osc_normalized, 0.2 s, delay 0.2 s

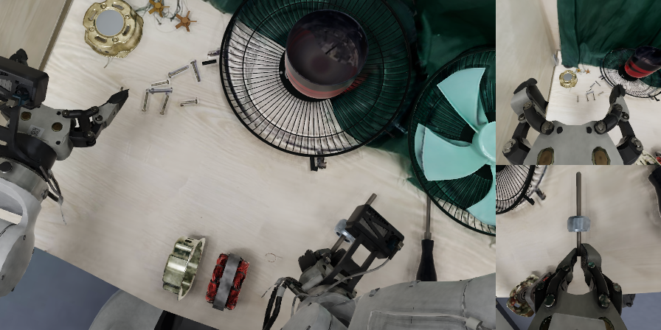R 277 -106 47, 47 1 -88, -35 -91 -21, 6. L 388 280 205, 95 -1 -31, -1 -100 0, 120. Camera 236 4 926, 15 5 -99, 32 -95 0

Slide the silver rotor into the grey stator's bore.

[-0.016, 0.001, -0.002, -0.035, -0.081, 0.317, 1.00, 0.000, 0.000, 0.000, 0.000, 0.000, 0.000, -1.00]
